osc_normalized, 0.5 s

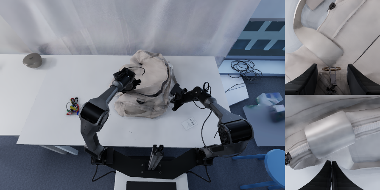R 299 -129 108, 25 45 -85, 86 -52 -2, 0. L 357 147 141, 22 9 -97, 45 -90 2, 39. Camera -148 43 945, 51 1 -86, 1 -100 -1

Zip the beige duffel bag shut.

[0.000, 0.000, 0.000, 0.000, 0.000, 0.000, 1.00, 0.000, 0.002, -0.053, 0.007, -0.004, 0.002, 1.00]
